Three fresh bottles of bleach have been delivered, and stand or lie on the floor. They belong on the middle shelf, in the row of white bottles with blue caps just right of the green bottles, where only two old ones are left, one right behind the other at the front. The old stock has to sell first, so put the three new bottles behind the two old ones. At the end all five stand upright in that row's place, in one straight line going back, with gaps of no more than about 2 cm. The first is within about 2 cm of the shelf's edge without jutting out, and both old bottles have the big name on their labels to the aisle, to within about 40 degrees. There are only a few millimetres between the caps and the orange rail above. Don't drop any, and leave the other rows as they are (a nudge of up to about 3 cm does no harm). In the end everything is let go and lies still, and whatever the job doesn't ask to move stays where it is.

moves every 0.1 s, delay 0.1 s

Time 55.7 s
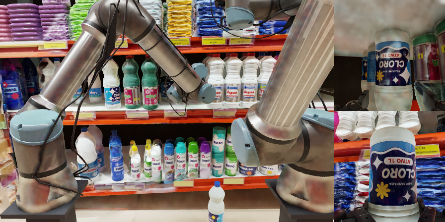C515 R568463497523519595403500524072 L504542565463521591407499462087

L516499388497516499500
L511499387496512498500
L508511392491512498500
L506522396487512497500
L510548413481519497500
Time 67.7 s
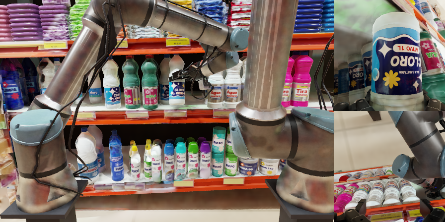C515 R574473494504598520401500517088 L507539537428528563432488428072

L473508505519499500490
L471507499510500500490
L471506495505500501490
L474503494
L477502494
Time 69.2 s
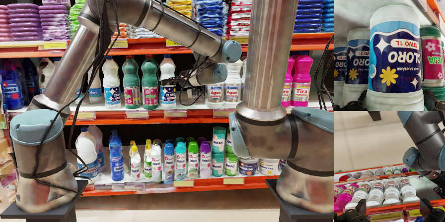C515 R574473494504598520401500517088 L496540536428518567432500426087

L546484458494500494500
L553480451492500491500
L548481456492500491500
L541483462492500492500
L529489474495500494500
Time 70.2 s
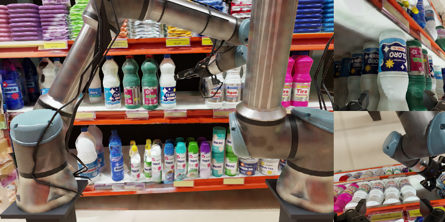C515 R574473494504598520401500517088 L514534520430531564432500426087

hold
hold
hold
hold
hold
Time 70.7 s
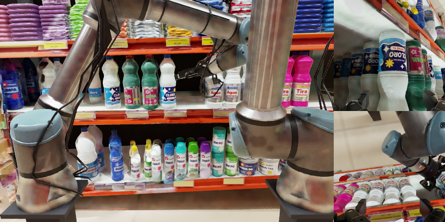C515 R574473494504598520401500517088 L514533519430532564432499426087

hold
hold
hold
hold
hold
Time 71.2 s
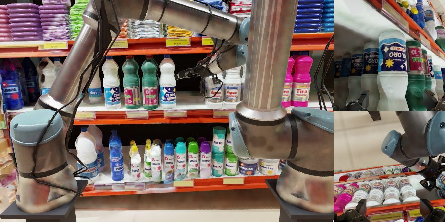C515 R574473494504598520401500517088 L514533519430531564432499426087

hold
hold
hold
hold
hold
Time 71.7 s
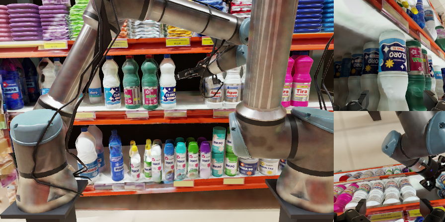C515 R574473494504598520401500517088 L514534520430531564432499426087

done
